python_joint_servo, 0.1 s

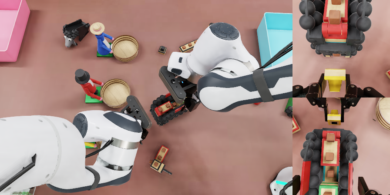R joints -6 16 57 -137 4 150 -74, 291 -88 127, -13 23 -96, 85 52 1, 88. L joints -100 28 24 -127 -150 179 128, 215 34 49, 26 -44 -86, -86 -52 0, 31. Camera -4 -1 896, 36 3 -93, 3 -100 -2
right.servo_j([-0.100, 0.276, 0.995, -2.386, 0.072, 2.624, -1.297])
right.gripper.move(0.088)
left.servo_j([-1.752, 0.481, 0.419, -2.210, -2.623, 3.127, 2.233])
left.gripper.move(0.031)

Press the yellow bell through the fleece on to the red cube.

right.servo_j([-0.072, 0.287, 0.968, -2.392, 0.047, 2.640, -1.266])
left.servo_j([-1.749, 0.478, 0.417, -2.212, -2.619, 3.127, 2.233])
left.gripper.move(0.000)
